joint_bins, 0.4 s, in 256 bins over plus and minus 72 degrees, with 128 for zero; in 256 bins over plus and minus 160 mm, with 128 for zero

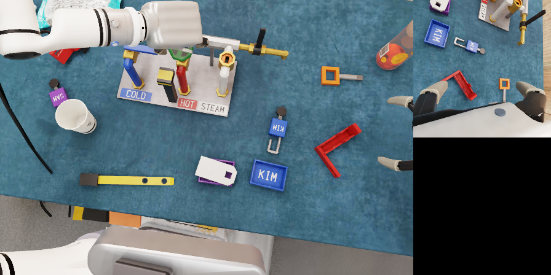R joints 5 -59 1 -96 -97 87 10, 305 -349 240, 30 53 -79, 90 11 41, 95, tips -2 43 126, -2 154 133, -9 86 77, -27 85 72, -46 91 69. L joints -75 -67 -5 -85 103 29 2, 445 57 177, 17 6 -98, 34 -94 0, 63, tips -2 56 136, -1 138 144, 10 86 85, 28 87 81, 46 93 78. Camera 127 -52 755, 22 4 -97, 15 -99 -1

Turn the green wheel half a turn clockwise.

128 128 128 128 128 128 128 255 128 128 128 128 128 128 128 128 128 128 128 128 128 128 128 125 128 125 106 37 130 207 189 128 128 128 128 128 128 128 128 128 128 128 128 128 128 128
